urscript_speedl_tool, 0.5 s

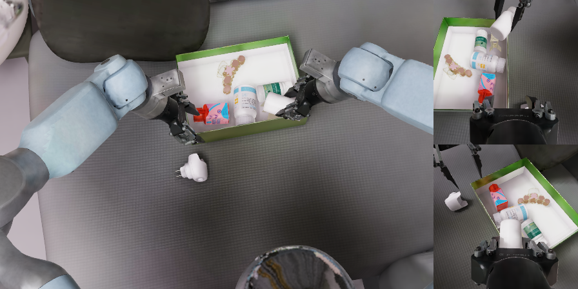R 143 1354 649, -43 88 19, 37 -2 93, 44. L -37 1366 602, 47 88 9, 18 0 -98, 65. Camera 1477, 0 92 38, 100 0 0

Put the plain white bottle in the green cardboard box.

speedl(in_tool([0.066, 0.106, 0.038, 0.02, -0.02, -0.11]), a=5) # right
rq_move(172) # right
speedl(in_tool([-0.042, 0.066, -0.023, 0.06, 0.01, -0.11]), a=5) # left
rq_move(57) # left
